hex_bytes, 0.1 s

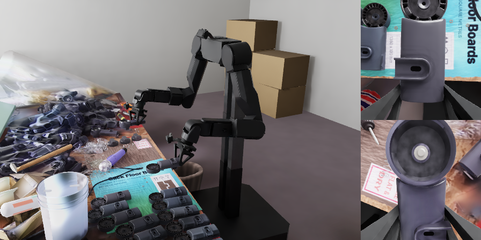R -272 688 1842, -24 94 -26, -69 2 72, 56. L -6 689 1341, -38 91 -16, -38 1 93, 53. Base. Camera 796, 0 34 94, 100 0 0

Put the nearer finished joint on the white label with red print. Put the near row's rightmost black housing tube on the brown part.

7FF76681687C80874ED9A80686880C7E68007E6DE6800800800
